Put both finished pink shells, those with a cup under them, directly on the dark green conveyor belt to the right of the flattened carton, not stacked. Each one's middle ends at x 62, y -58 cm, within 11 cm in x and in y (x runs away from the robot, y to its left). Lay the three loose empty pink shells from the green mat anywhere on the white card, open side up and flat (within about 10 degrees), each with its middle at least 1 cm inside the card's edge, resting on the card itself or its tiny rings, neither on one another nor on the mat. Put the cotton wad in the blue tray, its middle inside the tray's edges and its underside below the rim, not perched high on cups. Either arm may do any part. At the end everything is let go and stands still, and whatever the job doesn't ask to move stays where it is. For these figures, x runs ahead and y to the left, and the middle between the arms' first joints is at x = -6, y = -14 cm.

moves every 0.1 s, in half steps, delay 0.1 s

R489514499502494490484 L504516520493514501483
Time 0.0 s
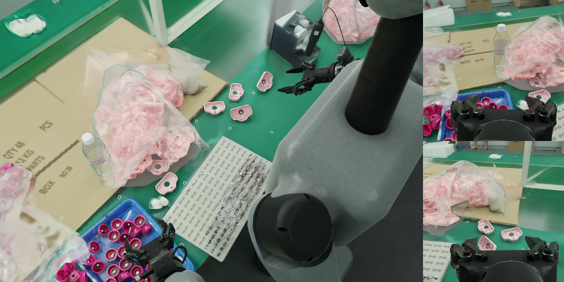C559 R564719442427558535544500590090e687652358 L456718315452558566582502558090e566676222

R477528498505490478484 L505532540487526500483
R464528494505486475489 L507542549483532498489
R457526492506482476500e501500627 L508544550482534500500e371478457
R458528493508482475500e494490643 L508542550482534500500e360470463
R460532489507482474500 L508544550483534498500
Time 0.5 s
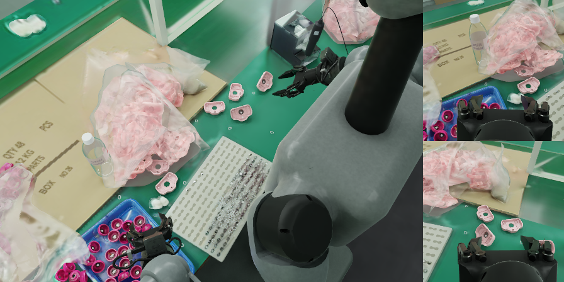C559 R560727442438571533536489593074e687653377 L458726326468567567593509535074e543674215

R457528489505482475500 L507544549483534498500
R457528492505482475500e448458681 L507546549482534500500
R459530495508482475500e424424706 L507544549483534501500e351460517
R464536491507478471500 L507544549483534501500e347452528
R467536488506478469500 L504546546480534501500
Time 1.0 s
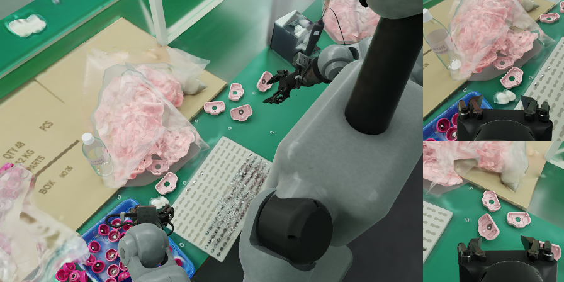C559 R552736441452583529521479595074e673644417 L460737340489577563599512503074e508669216

R463530499510480471500 L504546546482534500500
R464528504513480471500e262340661 L501544546482534500500
R471534503513476466500 L501542548482532500500
R466538494510476468500 L501540554483532501500
R465536493508480472500e309452533 L502540553484534500500
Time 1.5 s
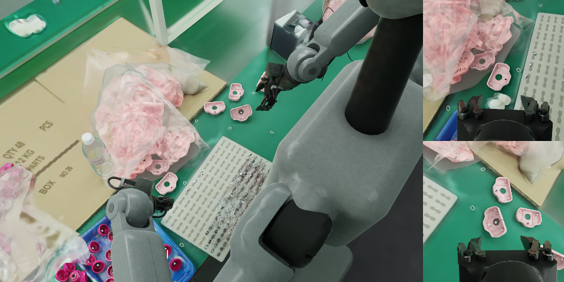C559 R545744440470591529503471596074e630619453 L462748352507587549595509469074e483672232

R466534494507482474500e327458514 L501536548484530500500
R469524497508484478500 L498532541487524500500
R475520498504488483500 L501526533490520500500
R485512497502492490500e419474487 L497516515493510501500
R486510499502494493500e419468481 L499512514494508499500
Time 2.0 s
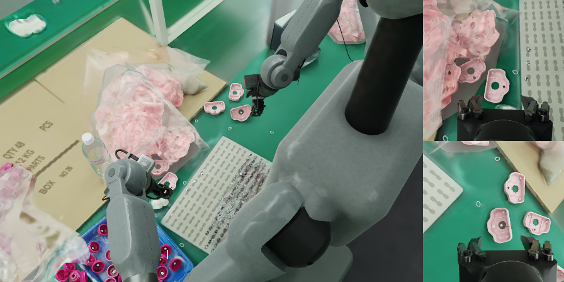C559 R539751439485594530487468594074e596612456 L463756362517592536585505447074e474680251

R488508502505492491500 L499514514494510499500
R488510502504494492500 L501514517496510501500
R490510498502496493500e442482480 L499512511496508501500
R493508498501496494500e440476477 L502508509497506500500
R491504502503494495500 L499508508497506500500
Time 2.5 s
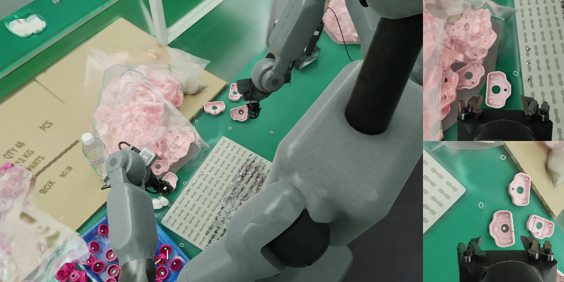C559 R537754438490595530482468593074e582608452 L464759365520593531580503441074e471682258

R493504504503496495500 L499508508496506501500
R494506499501498494500 L499508508496506501500
R493506498500498497500e457484479 L501506507
R494504499e462482479 L500504503
R498498504
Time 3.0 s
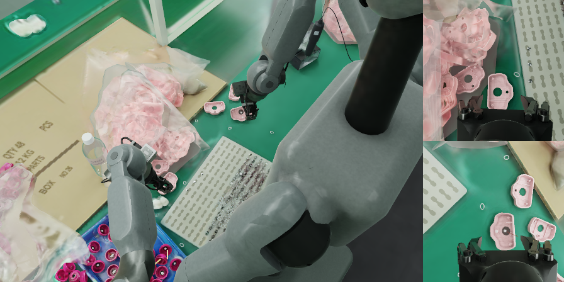C559 R535755438492595531479468592074e573605449 L464761368521594528578501437074e470683263

hold
hold
hold
R499518511 L501516504
R498534523 L504528507
R502546522500500497500 L506534508
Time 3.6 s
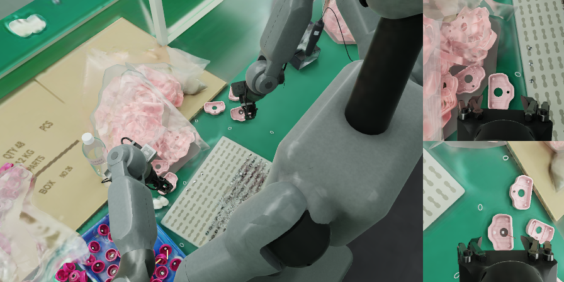C559 R534758441492595532478467592074e570606448 L464763368520594528578502437074e470684264

R503544513e469526494 L505530506
R501536507e471520493 L505526506
R501528507 L504522505499500498500
R501524504 L503518503
R503520503 L501512502
